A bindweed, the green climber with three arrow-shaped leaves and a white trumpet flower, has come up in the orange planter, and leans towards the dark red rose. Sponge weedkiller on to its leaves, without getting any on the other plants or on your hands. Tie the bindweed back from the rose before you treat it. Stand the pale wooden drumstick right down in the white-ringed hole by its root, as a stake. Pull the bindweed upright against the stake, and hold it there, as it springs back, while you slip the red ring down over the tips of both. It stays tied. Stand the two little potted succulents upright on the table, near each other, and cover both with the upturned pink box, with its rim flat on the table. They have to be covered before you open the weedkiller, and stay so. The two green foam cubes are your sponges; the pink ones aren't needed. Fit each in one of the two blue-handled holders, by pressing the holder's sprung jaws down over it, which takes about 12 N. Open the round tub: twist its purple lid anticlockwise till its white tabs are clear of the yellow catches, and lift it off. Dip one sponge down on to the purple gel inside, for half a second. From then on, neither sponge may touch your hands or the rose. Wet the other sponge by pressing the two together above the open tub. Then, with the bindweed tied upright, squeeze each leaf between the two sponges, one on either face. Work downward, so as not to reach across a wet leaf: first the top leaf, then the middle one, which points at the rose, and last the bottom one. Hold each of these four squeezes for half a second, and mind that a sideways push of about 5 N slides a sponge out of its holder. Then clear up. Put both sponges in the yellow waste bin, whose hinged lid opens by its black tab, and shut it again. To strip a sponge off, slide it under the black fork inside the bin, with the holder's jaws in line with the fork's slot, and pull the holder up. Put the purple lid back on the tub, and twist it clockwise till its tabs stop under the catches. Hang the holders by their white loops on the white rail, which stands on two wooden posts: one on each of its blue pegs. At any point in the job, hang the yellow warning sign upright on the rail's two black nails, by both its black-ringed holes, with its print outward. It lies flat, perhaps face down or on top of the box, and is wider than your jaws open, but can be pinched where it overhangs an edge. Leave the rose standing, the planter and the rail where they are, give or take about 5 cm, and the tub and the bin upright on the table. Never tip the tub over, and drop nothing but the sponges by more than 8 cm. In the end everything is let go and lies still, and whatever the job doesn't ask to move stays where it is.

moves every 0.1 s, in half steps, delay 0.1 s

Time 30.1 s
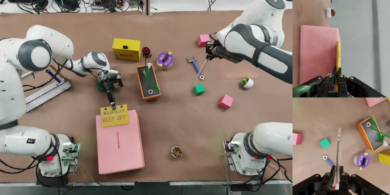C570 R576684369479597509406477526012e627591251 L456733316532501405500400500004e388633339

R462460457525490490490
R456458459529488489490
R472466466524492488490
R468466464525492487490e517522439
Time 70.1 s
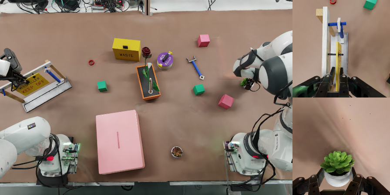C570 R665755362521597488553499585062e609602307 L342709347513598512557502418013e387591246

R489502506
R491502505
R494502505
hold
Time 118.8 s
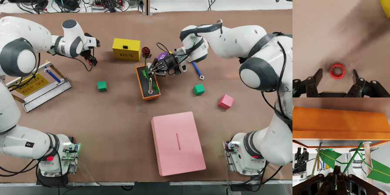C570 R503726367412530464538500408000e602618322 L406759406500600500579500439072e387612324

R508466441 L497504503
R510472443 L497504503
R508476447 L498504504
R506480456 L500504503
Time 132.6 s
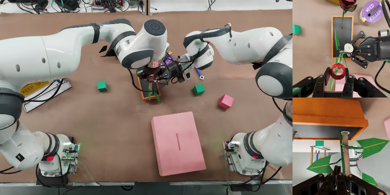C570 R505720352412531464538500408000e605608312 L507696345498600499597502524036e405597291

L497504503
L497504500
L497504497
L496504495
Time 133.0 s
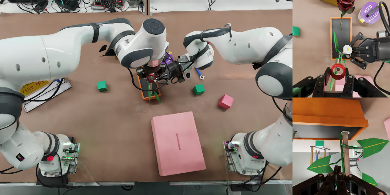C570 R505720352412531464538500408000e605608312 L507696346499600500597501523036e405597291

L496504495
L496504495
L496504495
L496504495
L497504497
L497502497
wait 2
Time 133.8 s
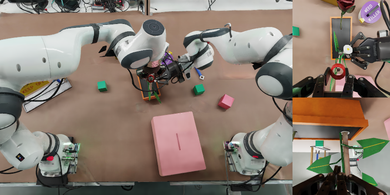C570 R505720352412531464538500408000e605608312 L507697345499600499597501522036e405597291

L499496498
L499496498
L499496498
L499496498
L499496498
L499502498
L499506498
L499512498
L499516498
L499518498
L500520500
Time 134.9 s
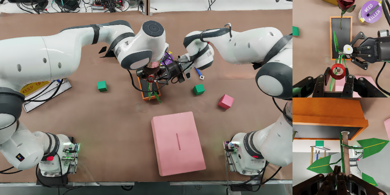C570 R505720352412531464538500408000e605608312 L506699345499600500597501522036e405597291

L500524500
L501526502
L503532503
L503534503
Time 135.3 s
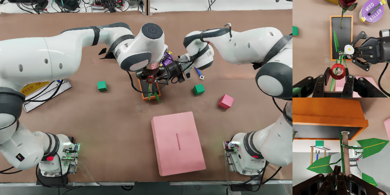C570 R505720352412531464538500408000e605608312 L506701345499600500597501522036e405597291

L505536503
L505536503
L505536503
L504536505
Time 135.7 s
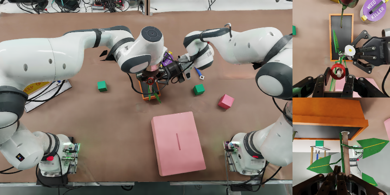C570 R505720352412531464538500408000e605608312 L506705345500600499597500523036e406598292

L501528502
L501528502
L501526502
L501526502
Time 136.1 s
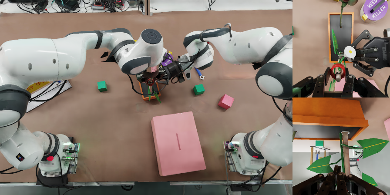C570 R505720352412531464538500408000e605608312 L506708345500600499597500523036e406598293

L501528502
L501528502
L501526502
L503520500501498502514
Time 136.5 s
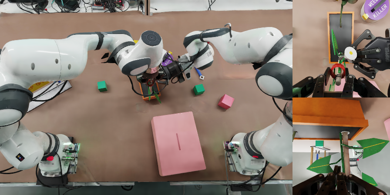C570 R505720352412531464538500408000e605608312 L506711345500600499597500522036e407599294

L503516500501498502514
L502512499501498502514
L500510500501498502511
L503508500
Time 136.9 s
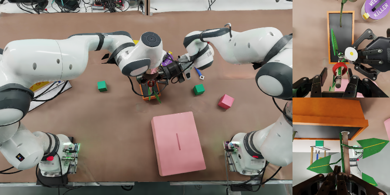C570 R505720352412531464538500408000e605608312 L506712345500600499597500522050e407599294

L503508500
L504506502
L504506502
L504506502
L504506502
L504506502
L504506502
L503506500
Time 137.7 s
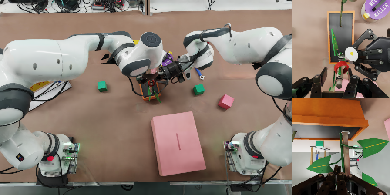C570 R505720352412531464538500408000e605608312 L506712345500600499598500522050e407599294

L503504500
L504502499
L504500499
L504500499
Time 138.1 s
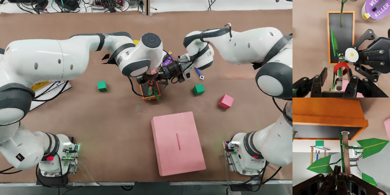C570 R505720352412531464538500408000e605608312 L506713346500600499597500522050e408599295

L504498499
L504498499
hold
hold
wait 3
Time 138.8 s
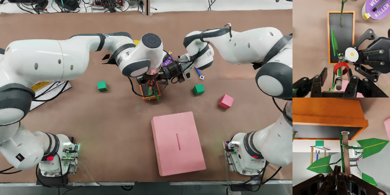C570 R505720352412531464538500408000e605608312 L506713345500600499597500523050e408599295

hold
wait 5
L499476498
L497450500
L497426500
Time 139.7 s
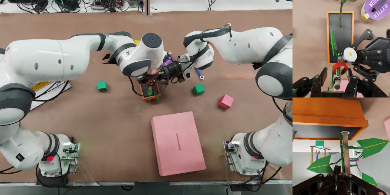C570 R505720352412531464538500408000e605608312 L507712346500600500597500523050e408599295

L495408497
L485394491497506500506
L479388487495510497506
L463392487488526495506
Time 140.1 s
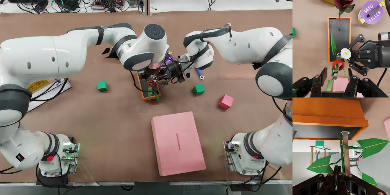C570 R505720352412531464538500408000e605608312 L508702348499600501597501523053e407598293

L450400487480538491500
L438416491475548492500
L435430497474552493500
L437442495473556496500
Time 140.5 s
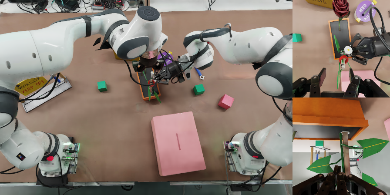C570 R505720352412531464538500408000e605608312 L502689349500600494600500507056e402596291

L442450493475556498500
L447458492476558499500
L451462494476558499500
L453468497476558502500
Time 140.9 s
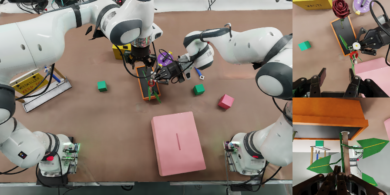C570 R505720352412531464538500408000e605608312 L492682351495599486598503480056e400595292

L454474501475556505500
R499500508 L457484507477556506500
R501500517 L457490514479558509500
R507498528 L458494519482558512500
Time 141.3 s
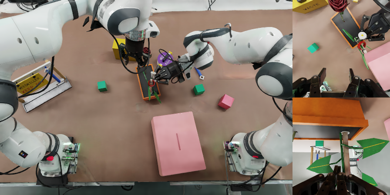C570 R505720352412531464538500408000e606608312 L484679352485597479590504456056e401596295

R514496535 L458496519483558514500
R533488543 L461498519483558514500
R549482547 L461498519484558516500
R566474555 L461500519484558516500
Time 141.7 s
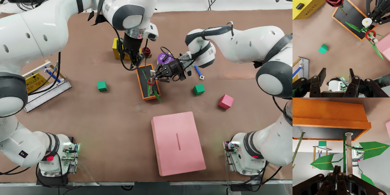C570 R508719357412532465537502407000e607607313 L476679356471593479574508433056e404599299

R575468560 L461502519486558517500
R557472544 L475500510489544512500
R546472537501492486540 L475502508487542513500
R537476532507486471540 L472502510487546516500
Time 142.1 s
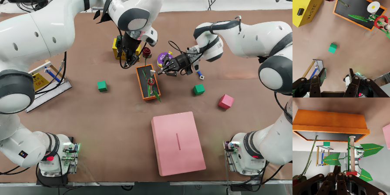C570 R518717365412532465538503407001e610607315 L471680360458589484556511418056e407602302

R532474539512480459540 L465504514488552520500
R529474554517480455535 L464508516489556522500
R525478565521482454524 L466512515491556523500
R525488571523482452512 L465516514490556526500
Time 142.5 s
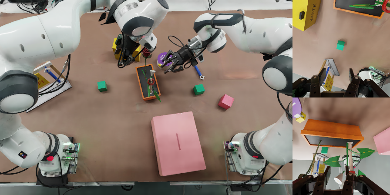C570 R524715370423549459547502412042e611605313 L466681364446584493535515407056e409603302

R521500576524482454500 L461520512492556528500
R519506580526482453500 L458522512492556528500
R516514585527482454500 L458522512492556528500
R511524592527482454500 L460524515493556526500
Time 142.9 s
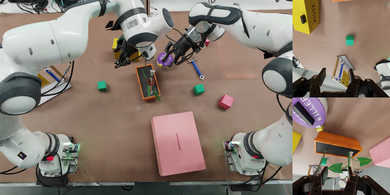C570 R529713379440569460557502418048e610605312 L461684368435576508509518402056e411604302

R507534593528482456500 L462526516495556528500
R504540596531484456500 L460526515497556528500
R501546592531484456500 L459524513497556528500
R500546588534484456500 L458522512500556528500
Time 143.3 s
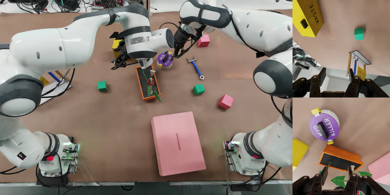C570 R531715390459585467566502425048e605608313 L458689374429566525482518403056e411604301

R498548582535482458500 L458520512500556528500
R498550577537482459500 L456518510501556530500
R498554567538482461500 L459518510501556530500
R500556560538484461500 L461520509503556529500
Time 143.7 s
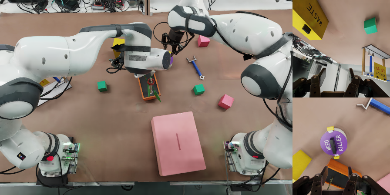C570 R532721399479596480574502433048e598613314 L456694379430554546456518412056e411603299

R498568548536486465500 L464522509504556530500
R498578538534488469500 L464524509504554530500
R500562528523494478500 L466526510506554529500
R505542522514498486500 L471528511507554528500
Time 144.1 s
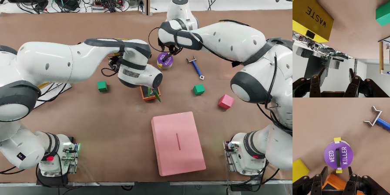C570 R531730404495600495580501440048e592617312 L455699384438542566433516427056e409601298

R510518518508502491500 L472530513509552526500
R511502520506504495500 L472532513510550525500
R508496516506504495500 L476534515513548523500
R506498513505504496500 L480538514515548521500
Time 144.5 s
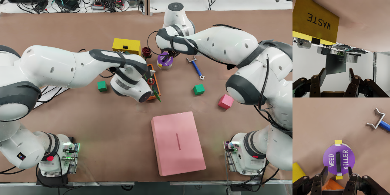C570 R532734405498600498581501441048e589619312 L456705389454529584415511449056e409601298

R503498510503502495500 L489544515517548520500
R504498507503502495500 L494554515517548520500
R504498507503502495500 L504562517515546519500
R504498507503502495500 L508568519517544517500
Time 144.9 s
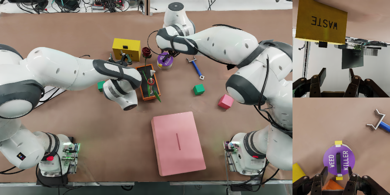C570 R532734405498600498581501441048e589619312 L458709394476515596404508475056e410603300

R504498507503502495500 L514566520518542516500
R504498507503502495500 L514558517519536513500
R501498507505504496500 L510550512516530510500
R499500506 L505538512512520508500
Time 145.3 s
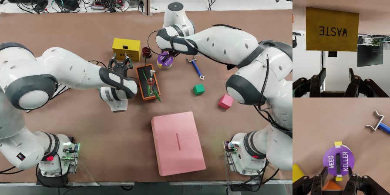C570 R532734406499600499581500441048e589619312 L463718398499504600400504498056e414609306

R499500506e504502505 L501524514509514508500
R499502506e504502507 L500514518508510506500
R498502504 L497508518505506506500
R497502503 L493508516504504505500
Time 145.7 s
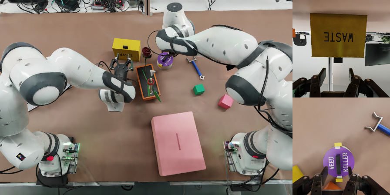C570 R533734406501600501580500440048e589619312 L466722401509499600400503509056e417614310

R497502503 L491510515504504505500
R497502503 L492512512504504505500
L490514513504504505500
L486512509502500506500
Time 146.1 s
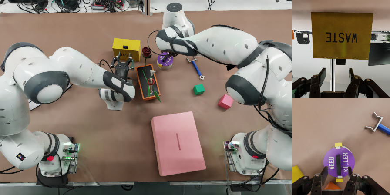C570 R532734406501600501580500440048e589619312 L468723403513497599401503513056e418615312

L484510506
L481506502501498504500
L482502500
L479502499499498506500
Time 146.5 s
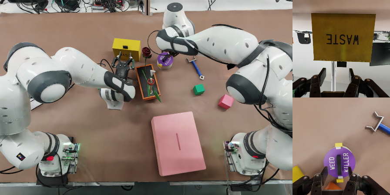C570 R532734407500600501580500440048e590620312 L469724404514496599401502514056e418617313

L477502498499498506500
L477502498499496506500
L477502498499496506500
L477502498499496506500
L477502498499496506500
L477502498499496506500
L479502497499496506500
L481502495
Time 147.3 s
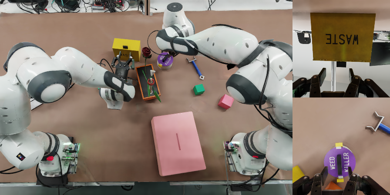C570 R532734407500600501580501440048e590620312 L469724405513496599401502514056e418617313

L486502493
L489500493
L489500493
L489500493
R502516499 L492498512
R503530497497498500500 L495496528
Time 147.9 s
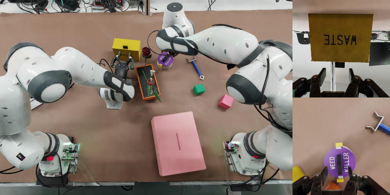C570 R532734407500600501580501440048e590620313 L468724405513496599401502513056e418617313

R503538497 L498494535
R502546499 L504494543
R500548503 L510496544
R497546505 L513500541
